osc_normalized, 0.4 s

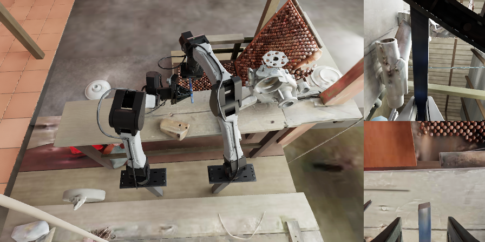R 440 -38 145, 16 8 -98, 2 -100 -8, 42. L 356 -31 140, 1 -100 -9, 2 -9 100, 10. Camera -175 14 876, 46 0 -89, -5 -100 -2

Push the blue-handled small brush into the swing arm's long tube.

[-0.001, -0.001, -0.003, 0.000, 0.000, 0.000, 0.14, 0.000, 0.000, 0.000, 0.000, 0.000, 0.000, 1.00]
